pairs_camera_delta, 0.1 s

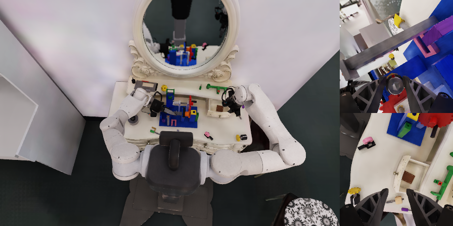R 345 -28 1162, -9 28 95, -23 -94 26, 33. L 29 3 1297, 89 44 9, -7 -6 100, 28. Camera 1242, 1 -47 -88

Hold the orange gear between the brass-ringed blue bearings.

R: position x=+0 y=+0 z=+0 rotation rx=-0.1 ry=+0.0 rz=+0.0 grip=-1 | L: position x=+4 y=+1 z=-2 rotation rx=+1.0 ry=-1.2 rz=+0.6 grip=-28
